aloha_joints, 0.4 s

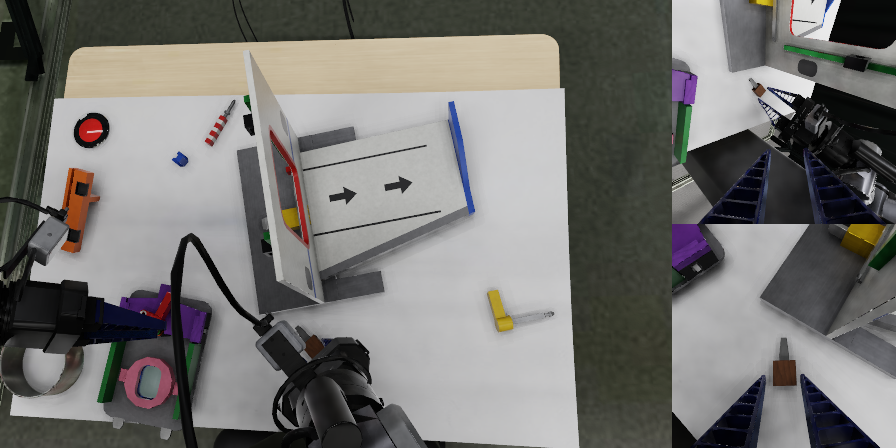R joints 24 -22 39 -117 -1 48 -101, 154 -65 31, 38 37 -85, 70 -71 0, 36. L joints -61 82 -106 -124 -10 -14 -63, 175 88 205, 0 -79 -61, 23 -60 77, 35. Camera 155 -203 856, 21 13 -97, 3 -99 -13
[-1.059, 1.433, -1.844, -2.169, -0.182, -0.244, -1.091, 0.34, 0.426, -0.387, 0.684, -2.050, -0.021, 0.833, -1.759, 0.35]

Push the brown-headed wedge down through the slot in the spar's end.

[-1.059, 1.433, -1.844, -2.169, -0.182, -0.244, -1.091, 0.33, 0.410, -0.373, 0.682, -2.018, -0.024, 0.822, -1.757, 0.34]
